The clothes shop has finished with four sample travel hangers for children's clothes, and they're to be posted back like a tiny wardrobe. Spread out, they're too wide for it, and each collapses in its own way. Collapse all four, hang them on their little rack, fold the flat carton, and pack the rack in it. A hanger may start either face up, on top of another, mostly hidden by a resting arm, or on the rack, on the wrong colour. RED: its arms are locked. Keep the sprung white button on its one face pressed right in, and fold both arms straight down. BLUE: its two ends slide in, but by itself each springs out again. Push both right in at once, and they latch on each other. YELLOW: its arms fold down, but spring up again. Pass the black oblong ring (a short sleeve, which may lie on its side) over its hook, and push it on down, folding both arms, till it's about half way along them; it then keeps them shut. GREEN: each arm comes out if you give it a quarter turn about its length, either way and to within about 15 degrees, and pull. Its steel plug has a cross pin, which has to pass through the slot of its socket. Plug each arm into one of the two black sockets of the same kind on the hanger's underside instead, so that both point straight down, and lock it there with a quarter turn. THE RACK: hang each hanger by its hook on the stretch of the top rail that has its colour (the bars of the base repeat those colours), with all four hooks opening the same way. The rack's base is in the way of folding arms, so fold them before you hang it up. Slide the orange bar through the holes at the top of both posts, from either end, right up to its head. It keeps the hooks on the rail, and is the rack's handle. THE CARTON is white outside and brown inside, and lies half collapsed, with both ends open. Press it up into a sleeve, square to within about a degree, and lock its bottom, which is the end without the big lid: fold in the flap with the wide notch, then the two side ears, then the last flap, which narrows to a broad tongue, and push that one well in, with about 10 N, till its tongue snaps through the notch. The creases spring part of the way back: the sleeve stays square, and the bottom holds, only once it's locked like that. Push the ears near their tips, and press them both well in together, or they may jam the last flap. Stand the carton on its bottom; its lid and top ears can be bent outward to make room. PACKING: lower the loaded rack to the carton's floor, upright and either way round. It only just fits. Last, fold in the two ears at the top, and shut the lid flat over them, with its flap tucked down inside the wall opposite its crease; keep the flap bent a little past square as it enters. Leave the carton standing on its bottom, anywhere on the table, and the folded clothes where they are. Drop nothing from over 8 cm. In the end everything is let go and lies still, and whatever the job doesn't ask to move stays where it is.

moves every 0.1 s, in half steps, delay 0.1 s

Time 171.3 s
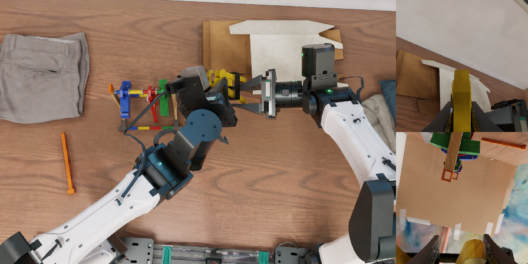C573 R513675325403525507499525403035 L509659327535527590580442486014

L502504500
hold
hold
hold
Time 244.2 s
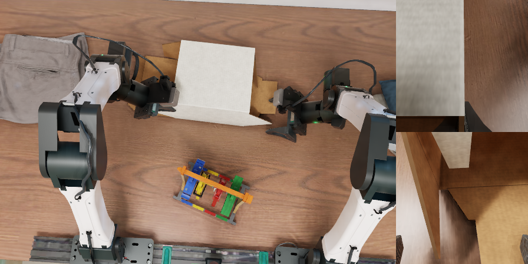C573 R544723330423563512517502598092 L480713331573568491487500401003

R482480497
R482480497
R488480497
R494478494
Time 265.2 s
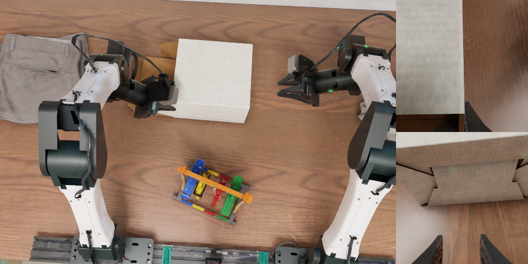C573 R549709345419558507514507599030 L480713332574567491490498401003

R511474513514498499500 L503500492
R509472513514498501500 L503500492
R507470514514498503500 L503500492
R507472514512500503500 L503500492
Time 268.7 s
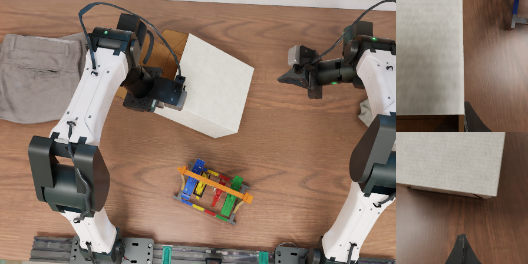C573 R544692344420559512512497599000 L473692326530595491472500404003

R401390463486504503500 L468410500535510536497
R405394464484506501500 L466414498535510536497
R406388468488506501500 L464414498533510536497
R416390474492506499500 L466418498533510536497
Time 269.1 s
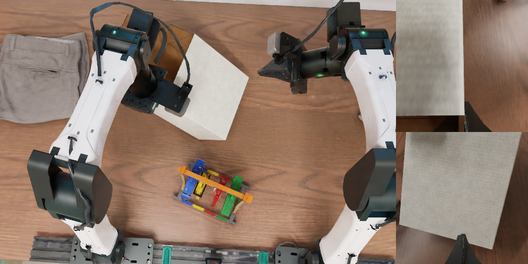C573 R528672338419558510512499599000 L470685324510600498463501407003

R426398477494508498500 L466422498532510534497
R455442489494508496500 L466426494532510534497
R478480496494506496500 L463428493533508536497
R494504502494504496500 L465434490530510534497
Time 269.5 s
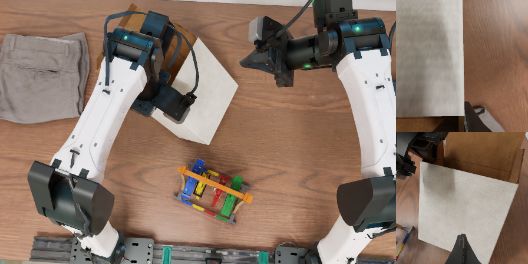C573 R517656335419557511514500599000 L466680324488599508455502410003

R496508502496502496500 L465444484526508534497
R494508504 L463454481524508534497
R494508504 L463460481526508534497
R494506504 L465462482526508534497
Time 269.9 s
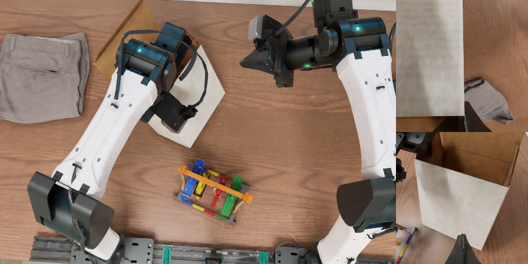C573 R517655335419558511515502599000 L463678321469593517448498415003

R494508502 L465464486528508532497
R496508502 L465472490526506528497
R498510502 L465480490524504526497
R498508504 L467486490522502525497
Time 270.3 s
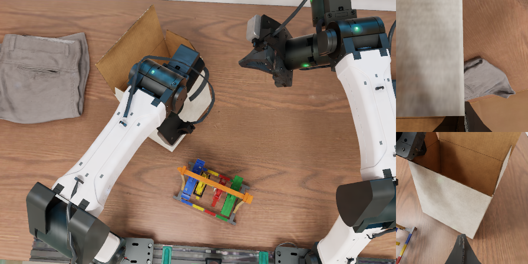C573 R517655335420558512515502599000 L460678319454584528442496419003

R498508504 L467494490520502525497
R498508504 L471490492515500517497
R500506502 L475486492511496509497
L479484493506496502497
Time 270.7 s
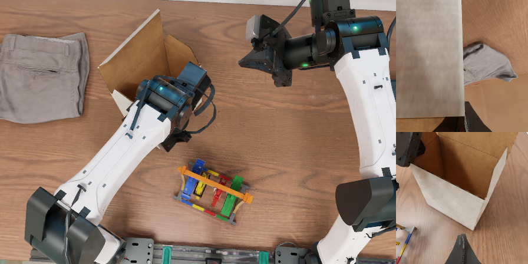C573 R517656335420559511515502599000 L458679319446575537439494421003

L486484495506496498497
L487484493506496496497
L487484493504496494497
L492484495504496494497
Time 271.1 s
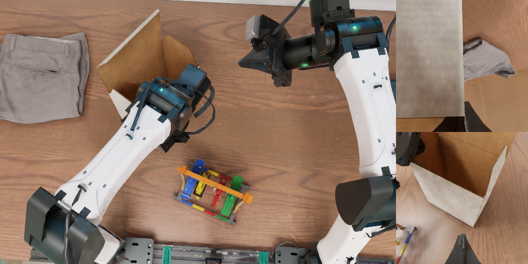C573 R517656335420559511515502599000 L457679318444574538439494421003

L496486496504498494497
L496488498504498496497
L498492500
hold
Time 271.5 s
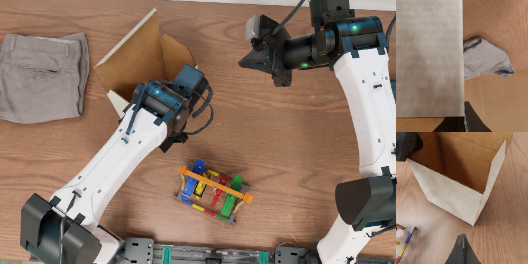C573 R517656335420559511515502599000 L457677318445574539439496421003

hold
hold
hold
hold
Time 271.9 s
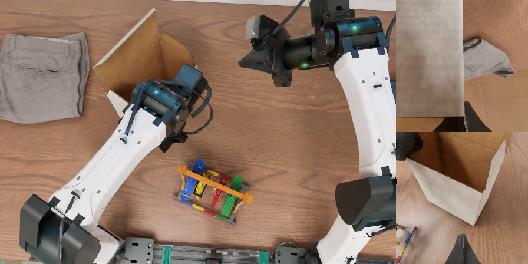C573 R517656335420559511515502599000 L457677318445574538440496420003

hold
R475502516496514502540 L500500500502498498497
R448504532492526505540 L500502500504498498497
R451510521482526503531
R451512513472534504509 L500508498
R450506528476542506500 L500514498
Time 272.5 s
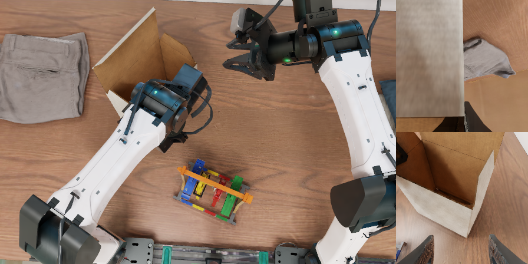C573 R509657341419556517522502598045 L457677318445574538440497420003

R459510519476536504500 L500516498
R455508517474538504500 L500516500
R452506531478544504500 L500518500
R462512527480538503500 L500516500
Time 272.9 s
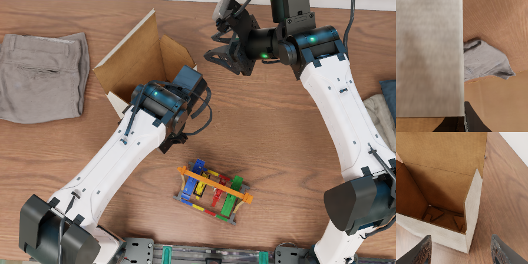C573 R500656346421555526537509593047 L456678318445574538440497420003

R456522531476540504500 L500512498
R453530545474544504500 L500508500
R459532541478538502500 L500508500
R468536534484530501500 L500508500
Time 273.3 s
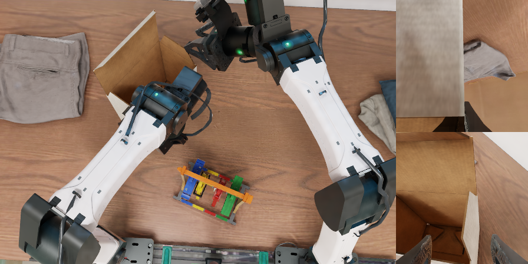C573 R490658350424556534550518584047 L456679318445574538440497420003

R480532529494524502500 L500508500
R492522523498518500500 L500506498
R495542510494512498500
R495556508494510496500
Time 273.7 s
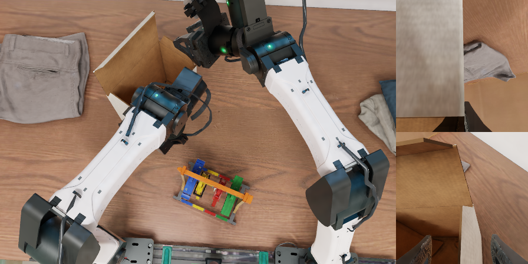C573 R486660354426555539557521579047 L456680318445574539440498420003

R494564506494508496500
R496552502494506494500
R498546502494506494500
R498538502498506496500
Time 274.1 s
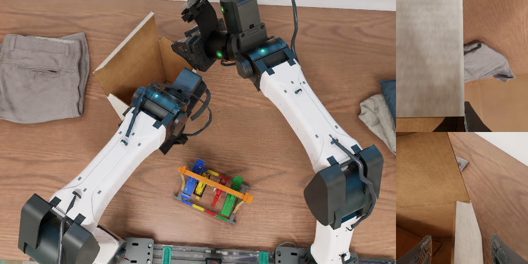C573 R485666354427555540559522578047 L456680317445574539441498420003

R498540502498504496500
R498544500496504496500
R498540502496504496500
R498542502496504496500
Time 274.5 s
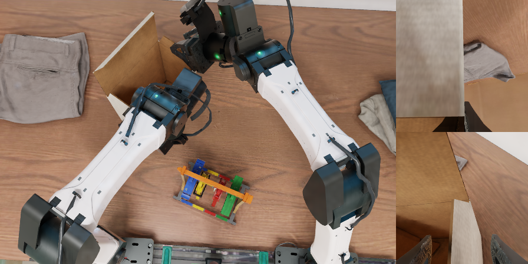C573 R484668355427555540559521578047 L456680317445574539441498420003

R498540500496504496500
R502534500496504496500
R502528500496504496500
R502524500498504496500
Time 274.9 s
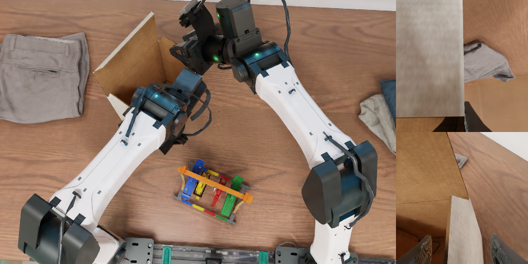C573 R484670355427556540559522578047 L456680317445574539441498420003

R502524500498504496500
R502524500498504496500
R502520500
R502510502
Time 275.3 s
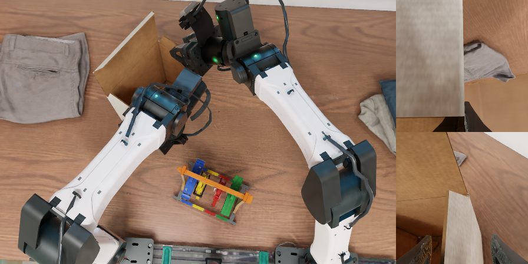C573 R484672355428557540560522577047 L456680317445574539441498420003

R502504502
hold
hold
hold
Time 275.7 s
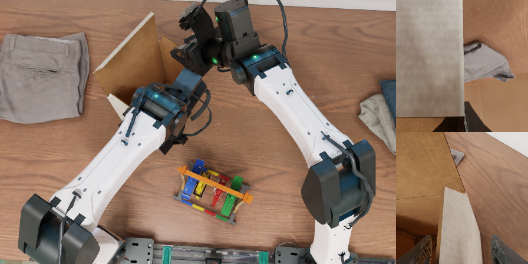C573 R484673355429557540561521577047 L456680317445574539441498420003

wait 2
R506498502508498495466 L500502500
R512496503515496491466 L502506500
R512494503516496493470 L500506500
R510490503514498493486 L500504500
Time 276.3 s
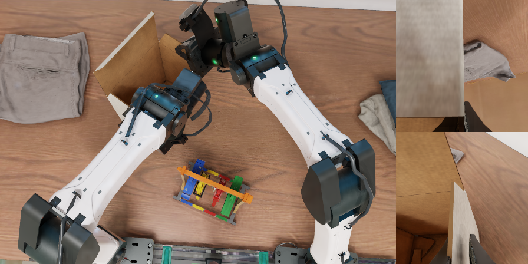C573 R484675355429558541560519577008 L456680318445574539441498420003

R508484499510498497500 L502504500
R508482499508498497500 L502504500
R508484499508498497500 L502504500
R512484505484500525497 L502504500
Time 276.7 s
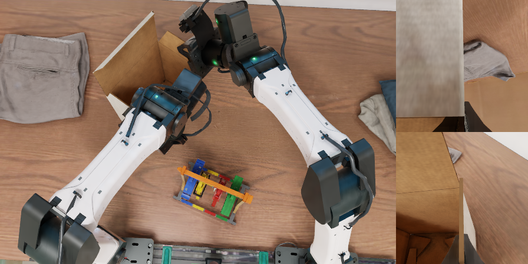C573 R484675356430557542560517578003 L456680318445574539441498420003

R517486513460502553497 L504504500
R515492513429502573497 L504504500
R517498515407500581497 L506504498
R517506513397498579497 L506506498
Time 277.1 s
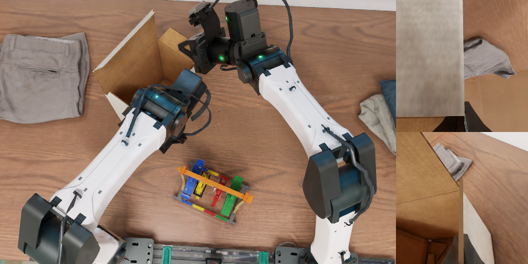C573 R485675357419547534555543572003 L456680318444572540440498420003

R517506513397498577497 L506504498
R515508511399498571497 L504504498500500496514
R518516505396496567497 L504504498498502496514
R520518499413496544497 L502502498498502498511
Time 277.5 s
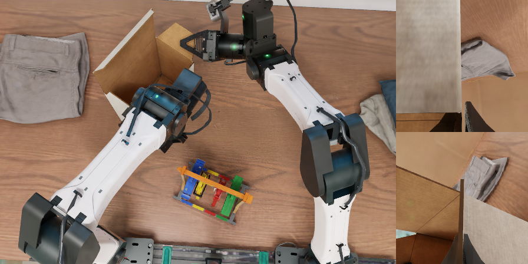C573 R485675360404520519527584548003 L456680318445574539441499419010

R515524489425494521497
R509512491453494509497 L496482500
R506498494476494506497 L496470500
R506498496486494505497 L496460502510500497500
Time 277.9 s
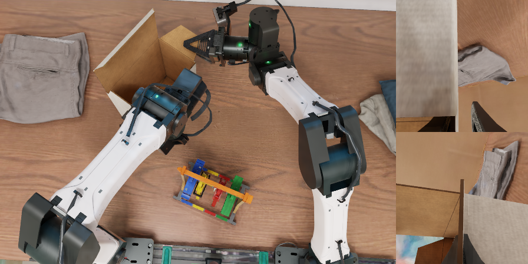C573 R487678361402512515515597520003 L457681317446575538441498420016

R506498498490496505497 L496452506521500490500
R508498499494496502497 L496456504540498475500
R506500502 L494466500556498464500
R502500502 L487478489554498464500
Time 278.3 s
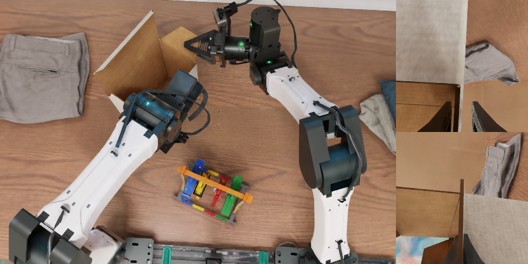C573 R487678360401511512513598516003 L457677318453574548441514421016

L483486483548498467500
R498496504 L479474483531498480500
R500494506 L477464482514496493500
R500494506 L477446482506496500507
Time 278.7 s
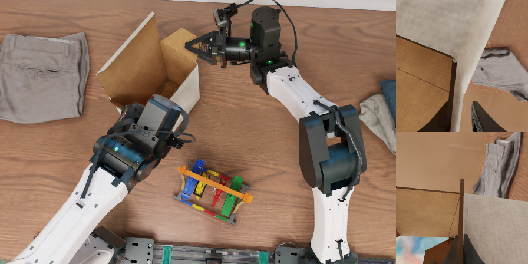C573 R488679359401511511513598514003 L456674315467568565445542428016

R500496506 L475434480504496500507
R500496506 L475408484510496497500
R500498506 L475400484514496495500
R500498504 L488422501518480477500
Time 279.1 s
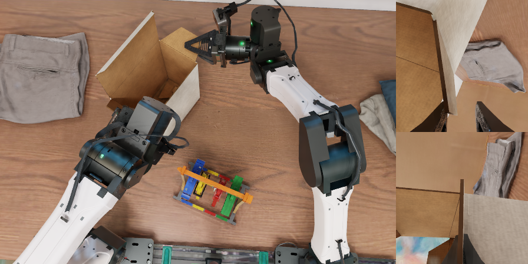C573 R487678360401511510513598515003 L453668310466570563445539426023

L499446514523466458500
L508466524524454442500
L514476525524448434500
L516476527523444430500
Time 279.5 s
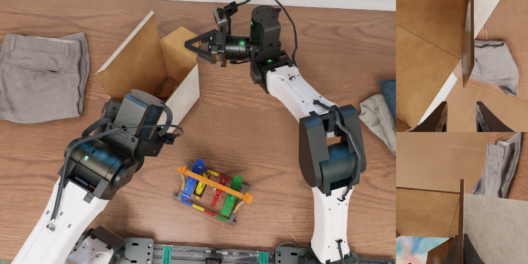C573 R488678360401511511513598515003 L452661311469571564462552424023

L518474527525442428500
L516472529527442428477
L516472529527442426477
L518470531527440426494
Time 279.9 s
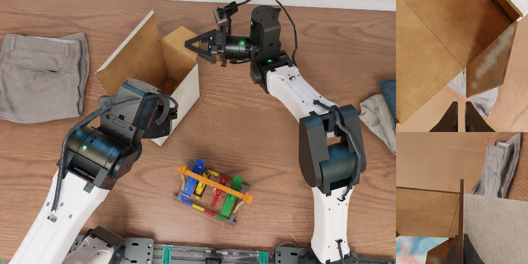C573 R488678360401511512513598516003 L455661314475574563500565424003

L518470531527440426500
L518470533527440426500
L516470531527440426500
L516470531527440424500
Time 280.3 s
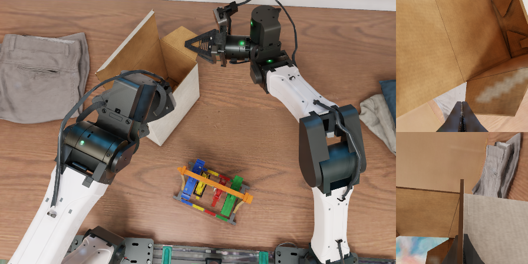C573 R488678360401511512513598516003 L457660317482574564541565436000

L514470531525440424500
L514472531523440426500
L514472529523440426500
L514474531523440426500
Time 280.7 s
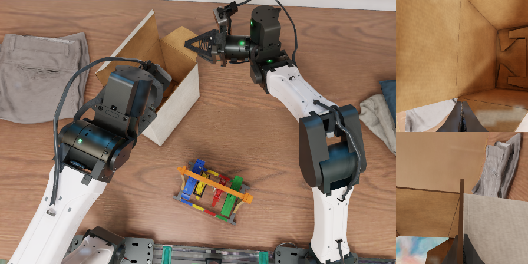C573 R488678360401511512513598516003 L460658321489572569575551458000

L512476529523440426500
L510482531521440428500
L510490533519438431500
L514506557518434445500
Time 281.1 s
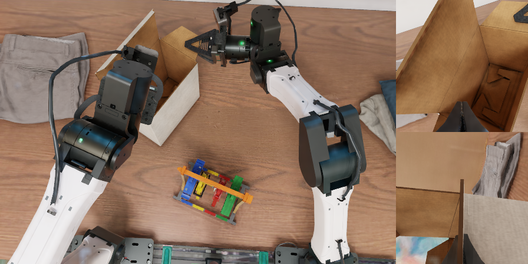C573 R488678360401511512513598516003 L463654326494566575596524486000

L516518581519430457500
L517522603520424475500
L512506613525422486500
L476480614528432492500
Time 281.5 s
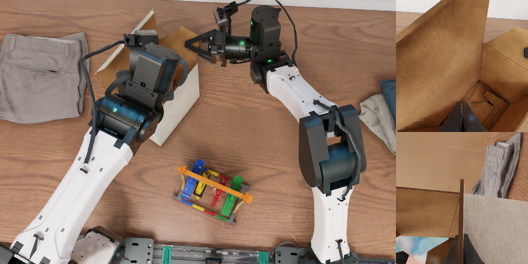C573 R488678360401511512513598516003 L469662338483565574598507516000

L441468608528444496500
L427462581524462498500
L428466561520476499500
L445478542514486501500
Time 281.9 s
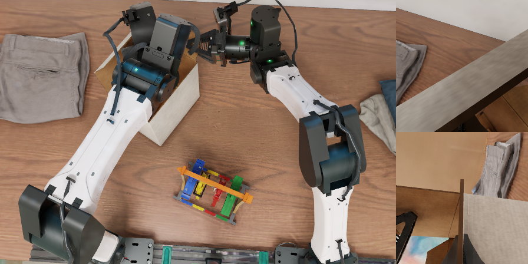C573 R488678360401511512513598516003 L464663353468560573593503538000

L452488537510490503500
L462496529504494504500
L469504522502494504500
L477502516502494504500
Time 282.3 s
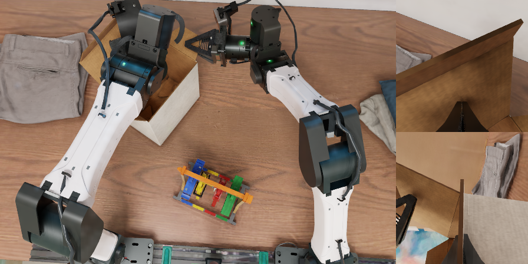C573 R488678360401511512513598516003 L458662358466557575591500541000

L483500511502494504500
L485502509502494504500
L485502509502494504500
L485502509500494504500
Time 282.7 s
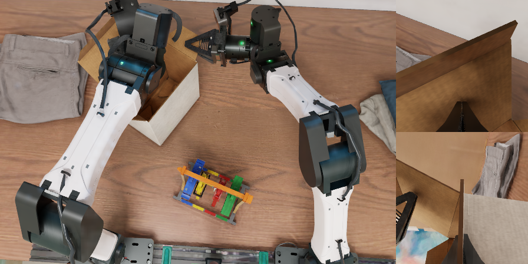C573 R488678360401512512513598516003 L458661358466557575591500541000

L485504509500494504500
L486502507500494504500
L490496505
L492494503
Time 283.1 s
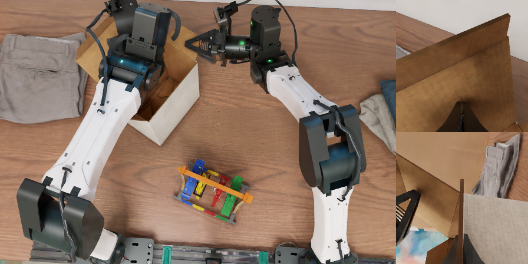C573 R488678360401512512513598516003 L457663359465557574591501542000

L494492502
L496492502
L496492502
L498490502
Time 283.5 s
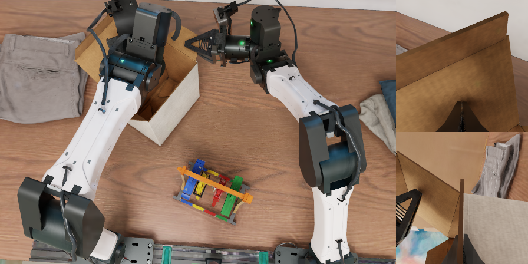C573 R488678360401511512513598516003 L456663359464557574590502543000

L500490502
L500492502
L502496500
L504498500
